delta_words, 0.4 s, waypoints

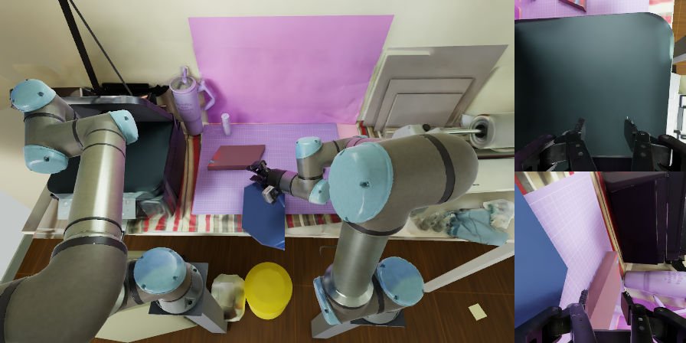R -33 889 589, -69 48 54, -36 -88 32, 44. L -489 717 544, 0 98 21, 2 21 -98, 53. Camera 974, -1 83 56, 100 2 0

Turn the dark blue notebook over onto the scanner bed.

R left 15 up 42 near 168 tipnear 3 cw 7 close 1 L right 0 tipaway 0 close 1
